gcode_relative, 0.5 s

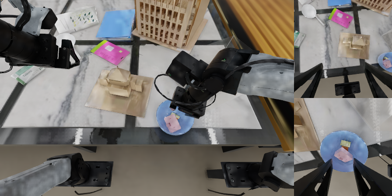R 202 -42 119, 9 14 -99, -33 -93 -16, 51. L 273 324 289, 49 -6 -87, -9 -100 2, 98. Camera 2 77 556, 50 0 -87, 0 -100 0

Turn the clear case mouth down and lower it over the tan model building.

T1 G91 G1 X26.0 Y-16.6 Z60.9 A3.1 B0.1 C3.9 S51.2
T2 G91 G1 X5.1 Y-61.0 Z-28.4 A-2.0 B-5.7 C-11.4 S98.2
